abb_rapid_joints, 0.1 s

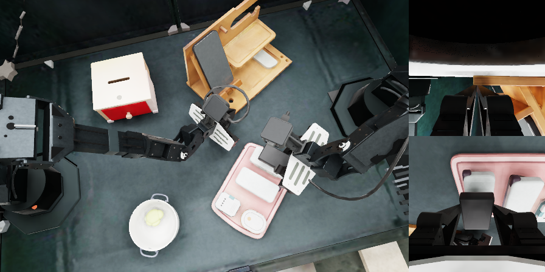R joints 26 -5 38 -24 53 86, -86 -161 72, 25 26 -93, -72 70 1, 45. L joints -2 32 21 -54 -39 31, 85 -89 23, 48 -79 -39, 85 53 -2, 0. Camera -181 22 665, 32 -3 -95, -22 -97 -5
T_ROB_R: MoveAbsJ [25.9,-4.8,37.8,-24.4,52.9,86.5], vmax, fine, tool0;
T_ROB_R: g_MoveTo 44.5;
T_ROB_L: MoveAbsJ [-2.0,31.9,20.8,-53.6,-38.9,31.2], vmax, fine, tool0;
T_ROB_L: g_MoveTo 0.0;

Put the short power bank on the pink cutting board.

T_ROB_R: MoveAbsJ [26.3,-3.1,37.9,-25.5,51.6,88.0], vmax, fine, tool0;
T_ROB_R: g_MoveTo 33.3;
T_ROB_L: MoveAbsJ [-1.8,33.5,22.2,-54.1,-38.5,30.8], vmax, fine, tool0;
